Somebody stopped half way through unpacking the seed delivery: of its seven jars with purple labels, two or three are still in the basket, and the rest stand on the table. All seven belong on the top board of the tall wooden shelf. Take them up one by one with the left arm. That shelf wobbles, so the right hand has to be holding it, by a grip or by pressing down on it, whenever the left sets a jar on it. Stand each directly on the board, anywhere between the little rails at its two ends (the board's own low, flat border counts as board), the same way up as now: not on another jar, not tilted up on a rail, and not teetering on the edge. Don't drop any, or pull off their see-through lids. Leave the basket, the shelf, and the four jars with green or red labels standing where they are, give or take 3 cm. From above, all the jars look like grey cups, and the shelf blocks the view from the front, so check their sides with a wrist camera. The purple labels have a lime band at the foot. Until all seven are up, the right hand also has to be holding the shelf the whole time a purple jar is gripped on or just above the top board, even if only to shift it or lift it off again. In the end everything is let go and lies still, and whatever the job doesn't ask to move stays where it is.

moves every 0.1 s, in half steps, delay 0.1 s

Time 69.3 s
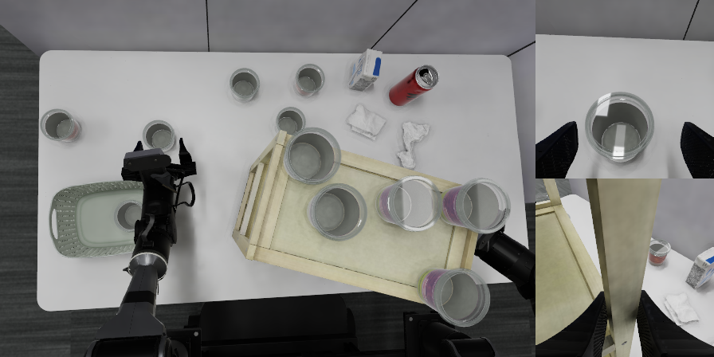C582 R590668255434543562568500573021 L469713284492558581599499510079

L488500497
L489500496
L489500496
L488500497
L489500496
L489500496
L489500496
L489500496
L486512508
L484524518
L482534528
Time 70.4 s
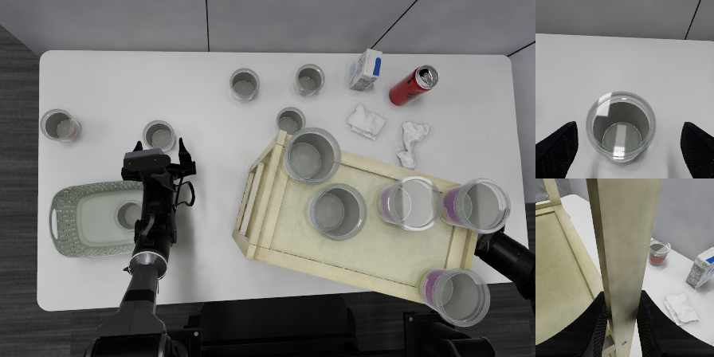C582 R590668255434543562568500573021 L468714285491558581599499511079

L482534539
L484526538504496500500
L486522533504496500500
L488512523504496500500
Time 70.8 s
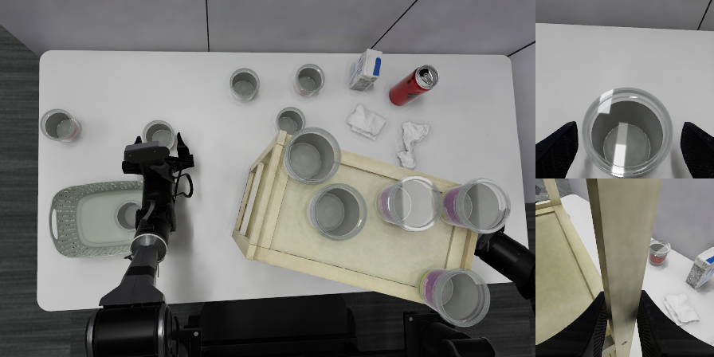C582 R590668255434543562568500573021 L466721289490559580599500512079

L488506516504496500500
L490498511504496500475
L491494509504496500475
L490492507504498500488
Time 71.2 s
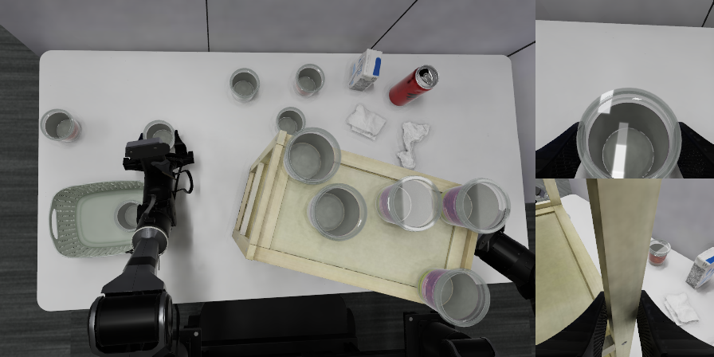C582 R590668255434543562568500573021 L466724291490559580599500512065

L492492506504498500491
L492492506504498500491
L492492506504498500491
L492492506
L492492506
L494468505
L494444505
L498396501502500499490
L503356497501504497490
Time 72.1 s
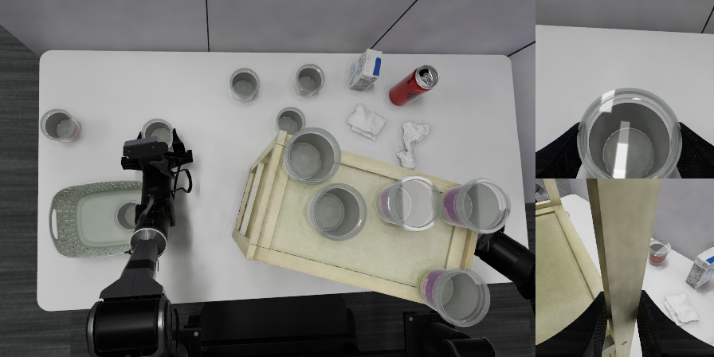C582 R590668255434543562568500573021 L466718291490558581599499512064

L513336481497508497490
L525332467493510499490
L536338453492512501490
L543344444492512501490
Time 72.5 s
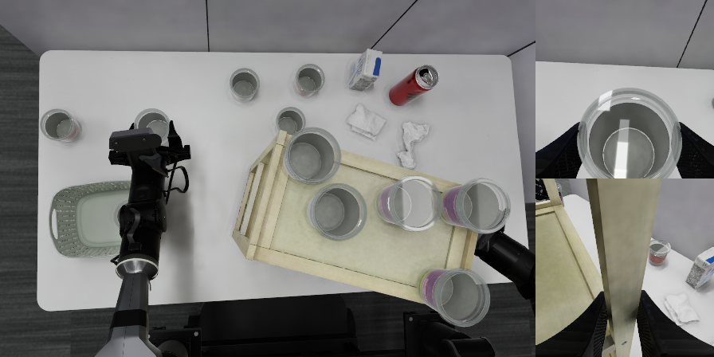C582 R590668255434543562568500573021 L468690289495559580600498508064

L548348435495510502490
L551350429496508502490
L553352424498506501490
L553354422500506500490
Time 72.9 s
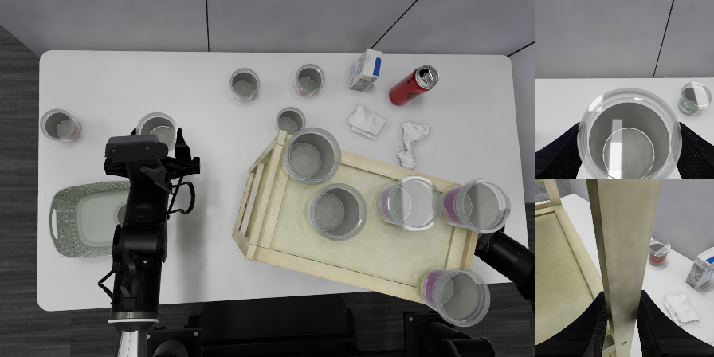C582 R590668255434543562568500573021 L475668280498560580600500503064

L553356417504508500490
L554356415509510500490
L557360411513514501490
L559362410515516500490
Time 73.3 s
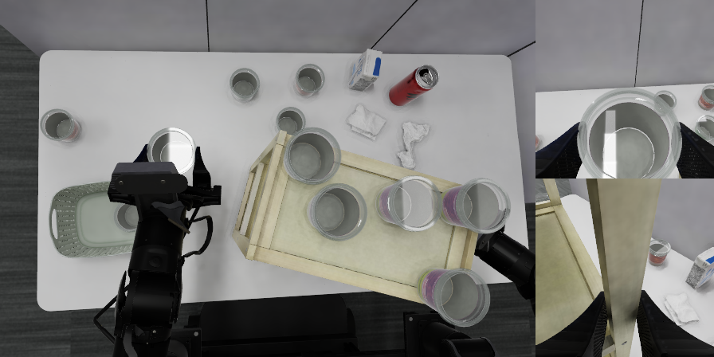C582 R590668255434543562568500573021 L487640267503556583600500496064

L561366407518522501490
L565370405520526500490
L578384400518536496490
L589396395515544495490
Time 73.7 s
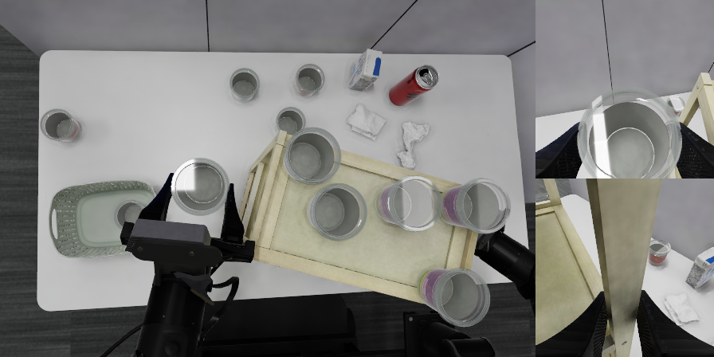C582 R590668255434543562568500573021 L500618253517546587598502480064

L605430392505552491490
L618458391493556490490
L631488400485554491490
L642504410481550491490
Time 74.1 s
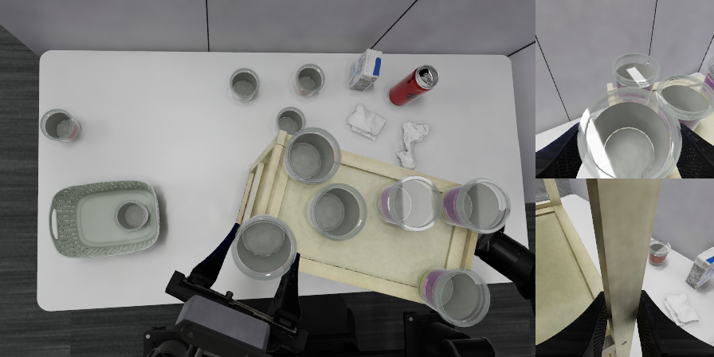C582 R590668255434543562568500573021 L517608237543543579588498453064

L642518435486538498490
L637524454491526504490
L609522473499514507490
L580518484501506508490
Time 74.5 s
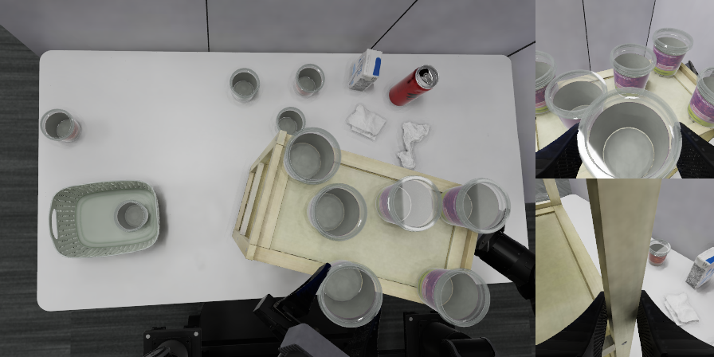C582 R590668255434543562568500573021 L544612226560549564575494434064

L538504492
L512498497
hold
hold
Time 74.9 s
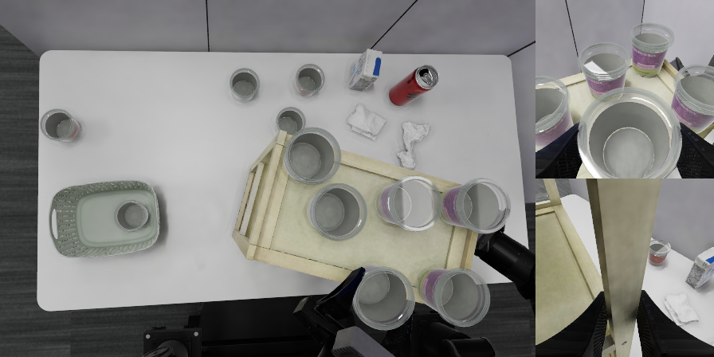C582 R590668255434543562568500573021 L549612225560549564575496434064

hold
hold
hold
hold
hold
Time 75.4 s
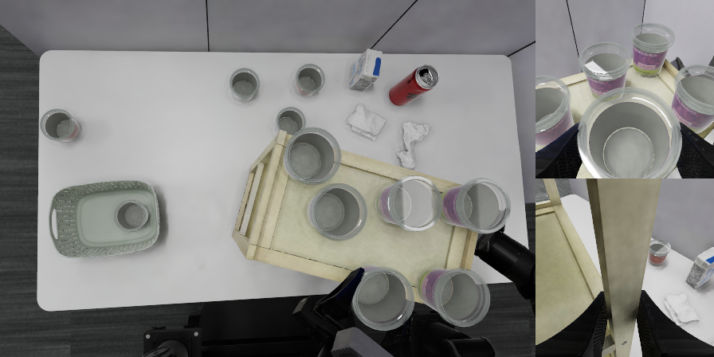C582 R590668255434543562568500573021 L548612225559549564575496434064

hold
L514502516501496502490
L525504532499494503490
L533516544496492506490
L535530550495492509490
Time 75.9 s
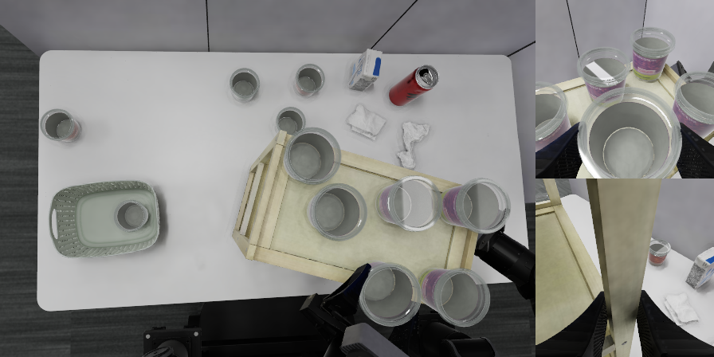C582 R590668255434543562568500573021 L551612227558549565576496435064

L527540536493494510490
L518542525491496510490
L510534513492498508490
L505528506494500507490
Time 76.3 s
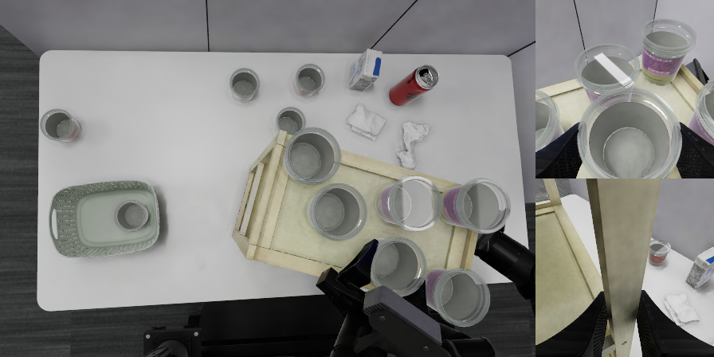C582 R590668255434543562568500573021 L555617233553554566579498439064

L501518502495500504516
L501514502497500503516
L501514502497502503510
L501514502
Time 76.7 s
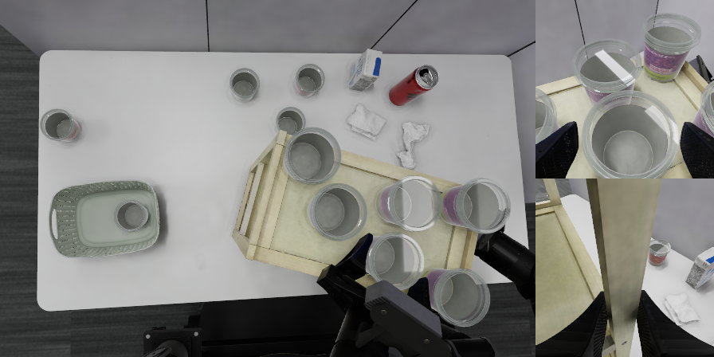C582 R590668255434543562568500573021 L555618233552555566579498439078

L503514501
L502512499
L491498484499504498500
L477482469504506494500
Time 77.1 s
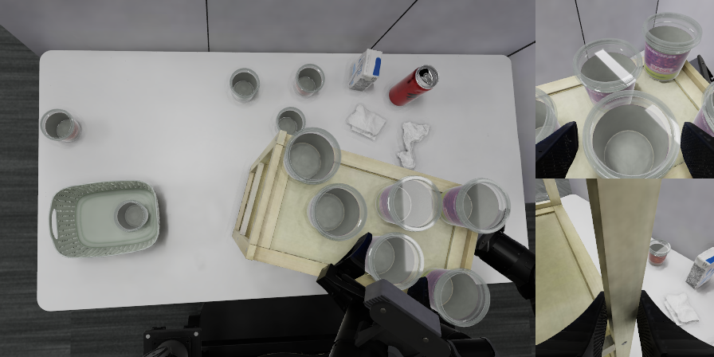C582 R590668255434543562568500573021 L555619234552555566579498439079

L449464455490508474500
L427446445480508454500
L393460467471490449500
L371482490468472453500
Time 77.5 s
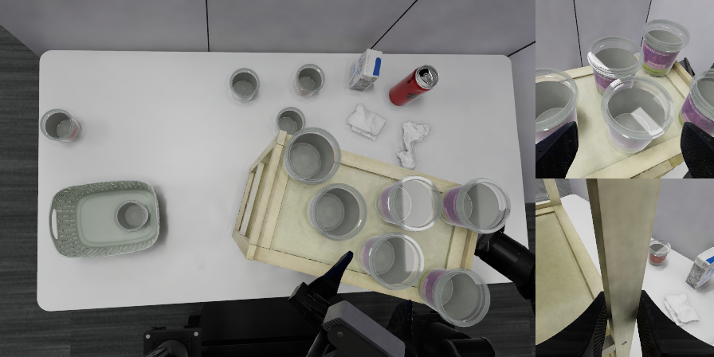C582 R590668255434543562568500573021 L545613227560551562577484438079

L361514516468452464500
L358532530470440472500
L362550540472432477505
L364564543471428480505
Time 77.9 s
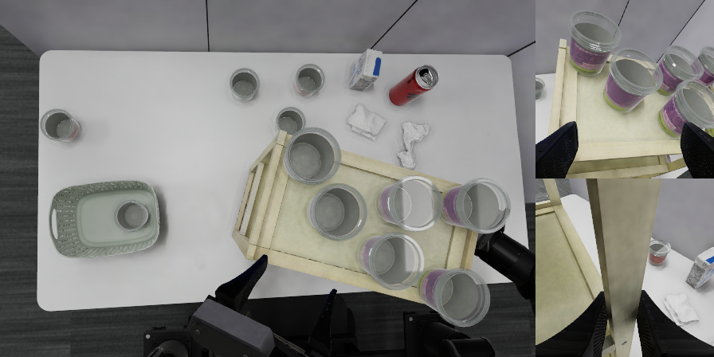C582 R590668255434543562568500573021 L521614231551550570585460467080

L369580541471428484500
L373590539471430489500
L382602535472444501500
L390612534473456514500
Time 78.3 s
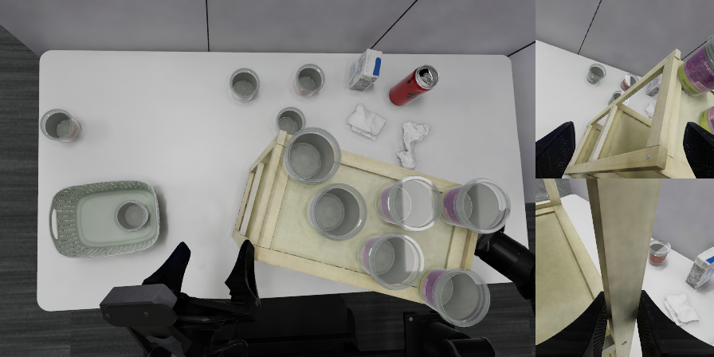C582 R590668255434543562568500573021 L498627238522559578587452512083

L404622530471480528500
L414628528470498535500
L424636525466520541500
L430644525460534544500
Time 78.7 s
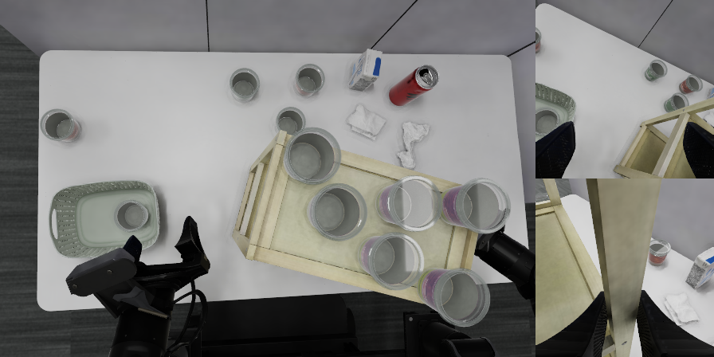C582 R590668255434543562568500573021 L478648242499575566591473531083

L434648523459548540500
L436646518459556536500
L440642513462564528500
L443636510466568522500
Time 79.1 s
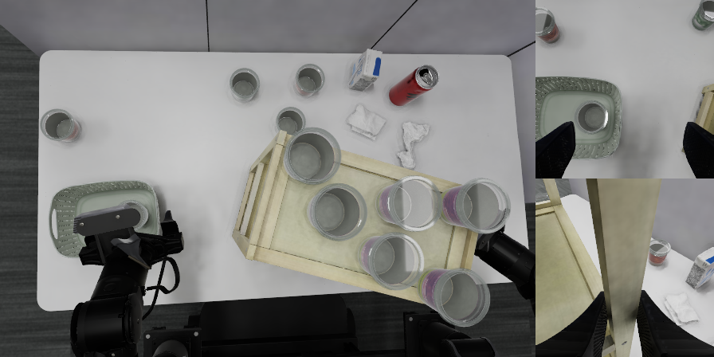C582 R590668255434543562568500573021 L468670244497588547599497511083

L445636509472570515500
L446634507475570509500
L451626504482564504500
L455616503488558499500
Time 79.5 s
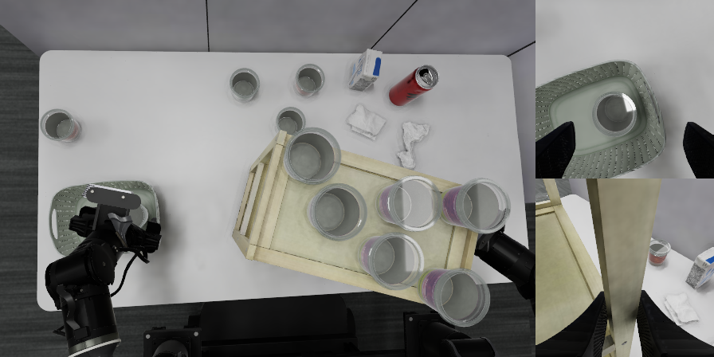C582 R590668255434543562568500573021 L458692245505595530596504472083

L468590501494542496500
L478566501498530496500
L489538500500514496500
L497520499503504497500
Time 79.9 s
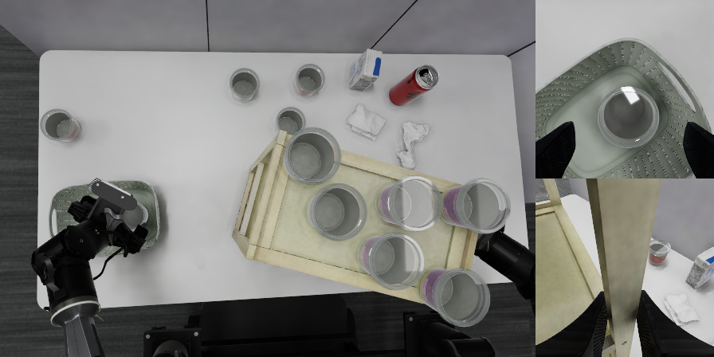C582 R590668255434543562568500573021 L453706245513596523586501449083

L501510497
L503508497
L501506497
L501504497
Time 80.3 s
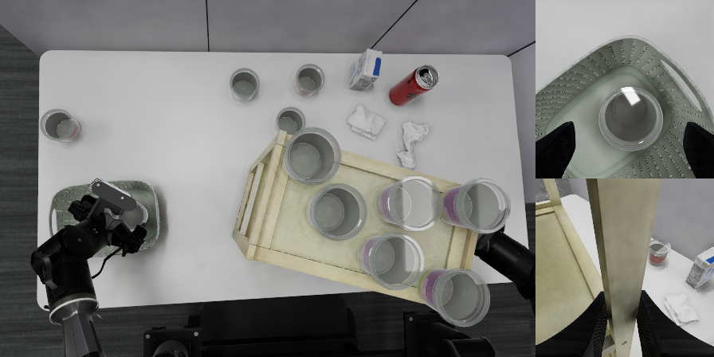C582 R590668255434543562568500573021 L452707246513596524585501448083

L503504497
L504504498
L504506498
L504506498
L504504498
L503504497
L503506497
L504522498
L503538501
L502556499498498496500
L504566498
L505562496497498497500
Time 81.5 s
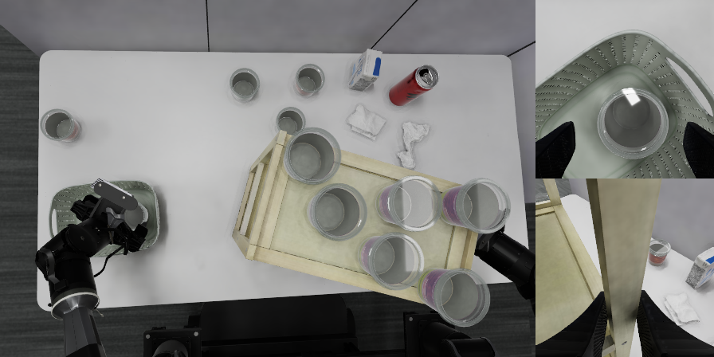C582 R590668255434543562568500573021 L452713246513596523585501448083

L505554496
L503538497
L505528496
L506518495499498498471
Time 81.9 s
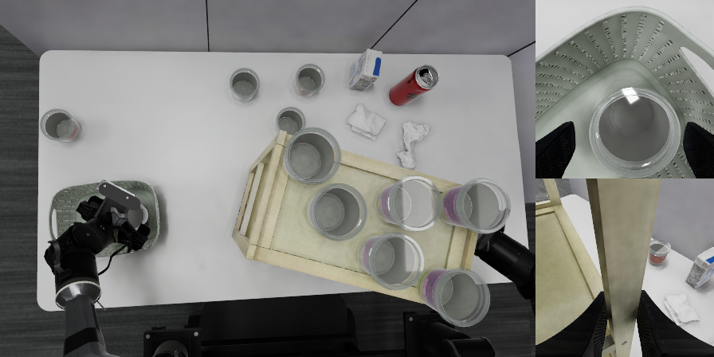C582 R590668255434543562568500573021 L451720245513597522586500449083

L506512495499498498471
L506510495498498496484
L506508495498498496491
L506508495498498496491
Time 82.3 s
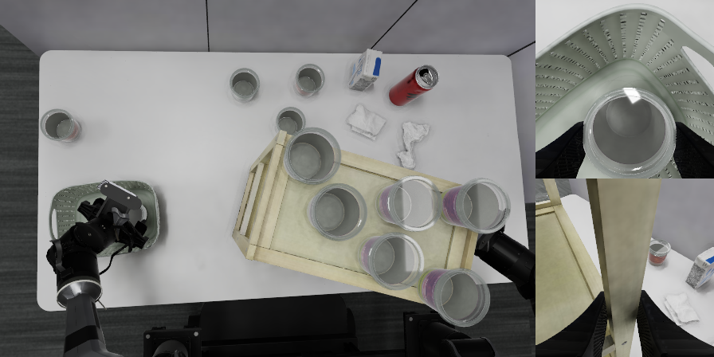C582 R590668255434543562568500573021 L451721246513597523586501448064

L506508495498498496491
L506508495
L505508496
L505488496
L505466496500498496490
L505420498502502504490
L504376500500504511490
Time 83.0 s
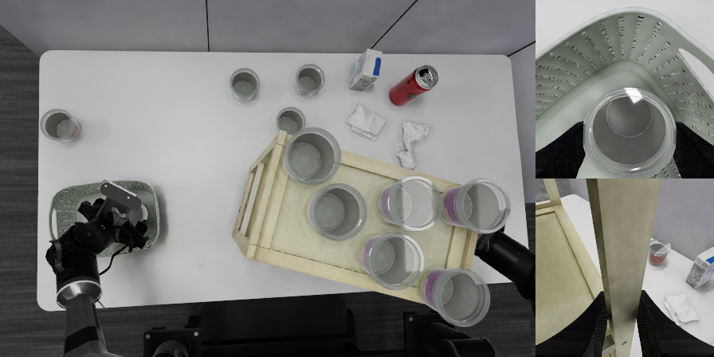C582 R590668255434543562568500573021 L452717246514596523586500449064

L523358518504498518490
L547360532506490519490
L584396546511478504490
L610428554512470488490
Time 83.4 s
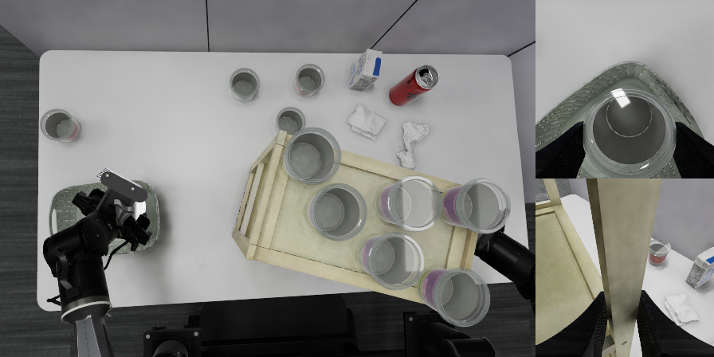C582 R590668255434543562568500573021 L459696251504596526587509451064

L627480553507466477490
L635514552502466471490
L622548547498468475490
L608566546497468479490
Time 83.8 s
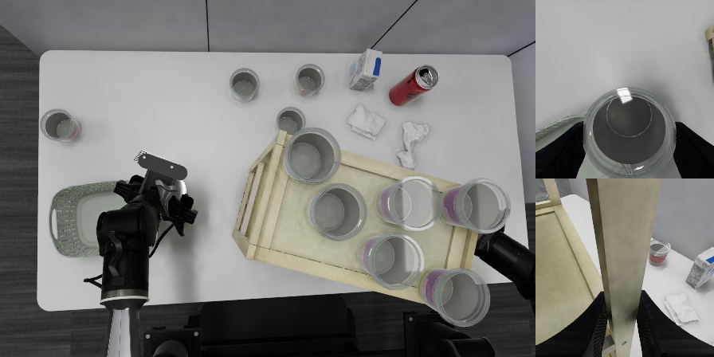C582 R590668255434543562568500573021 L478696258510596528593500464064

L584574537497472488490
L565580528498476495490
L536580517498484505490
L518578512499490513490
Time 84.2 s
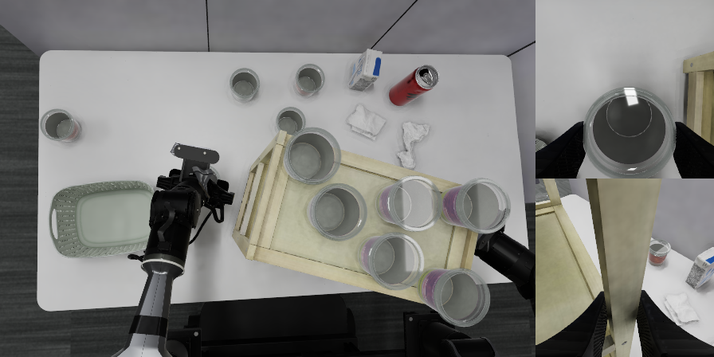C582 R590668255434543562568500573021 L494711263512596525598494480064

L506564508501496513490
L500554509501498508490
L497538508
L498526505
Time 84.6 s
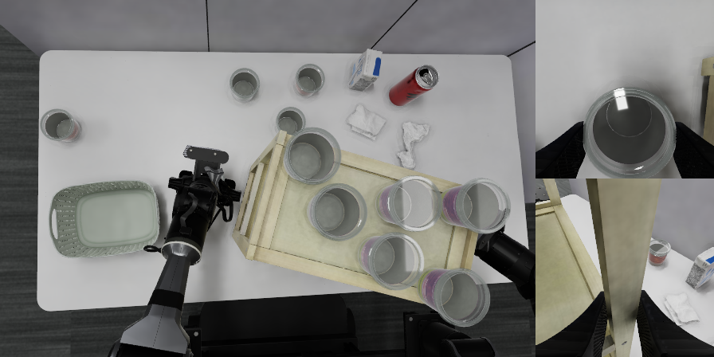C582 R590668255434543562568500573021 L494720264506597524598499481064

L499512503503500501519
L498508501503500501519
L497506499500500500511
hold
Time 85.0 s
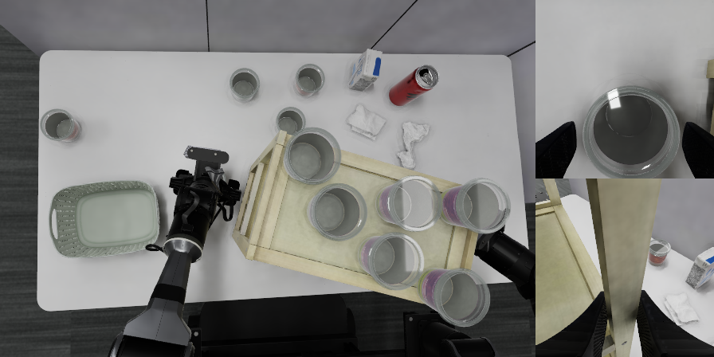C582 R590668255434543562568500573021 L494723264506597525598499482082

hold
hold
hold
hold
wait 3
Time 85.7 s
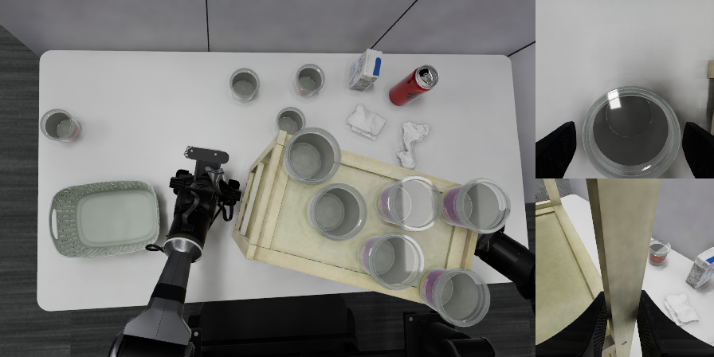C582 R590668255434543562568500573021 L494723264506597525598499482082

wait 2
L500502500511500500500
L501500502523502497500
L501498506542500492500
L503492512559500489500
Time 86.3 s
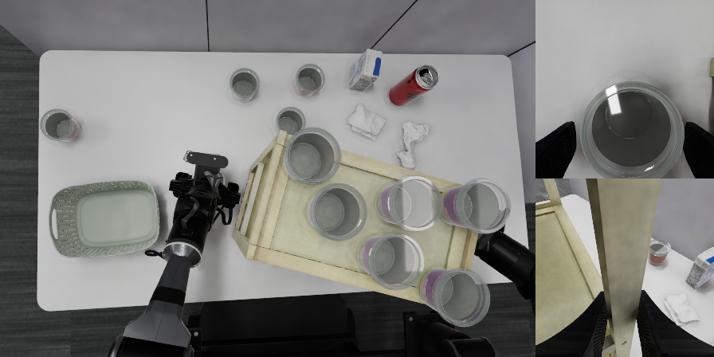C582 R590668255434543562568500573021 L494724263507595531598499481082

L505488515566500486500
L506486519568500485500
L506482519562500488500
L504482518558498487500
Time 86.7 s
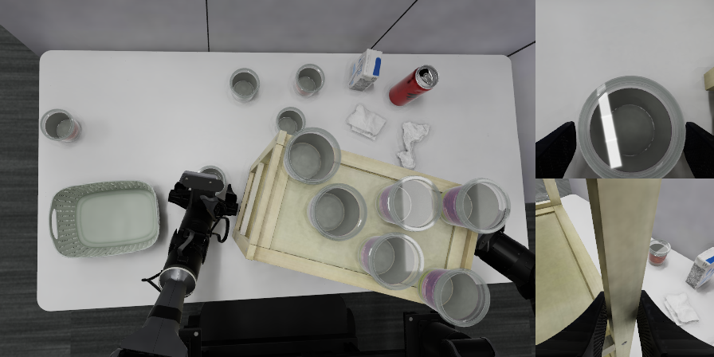C582 R590668255434543562568500573021 L494725264513579560598500480082

L502488514546498490500
L502490510538498492500
L503490507526498495500
L502492505520498496500
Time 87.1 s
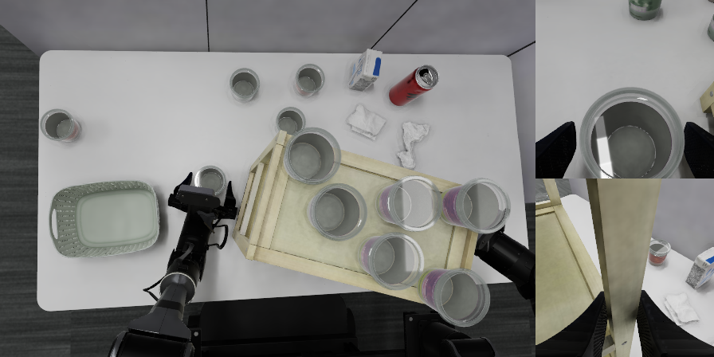C582 R590668255434543562568500573021 L495724266516561578598500480082

L502496504512500497472
L502498504505500498473
L501498502501500497486
L501500502499500498491
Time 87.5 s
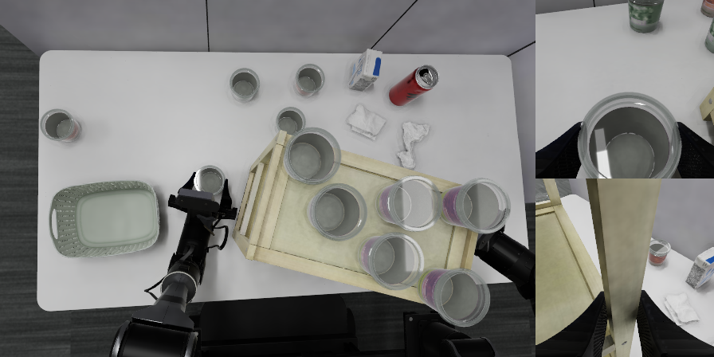C582 R590668255434543562568500573021 L495723266516555582598500480064

L503500501500500500491
L503500501500500500491
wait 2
L501478502
L501458502501500497490
L496416500499500498490
L490384502497500499490
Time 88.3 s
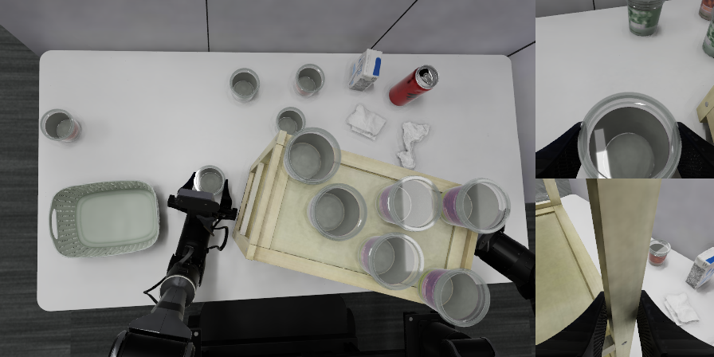C582 R590668255434543562568500573021 L495720266517556581598500480064

L476360500493494499490
L461350496491488500490
L460348483491484500490
L462346473494484501490
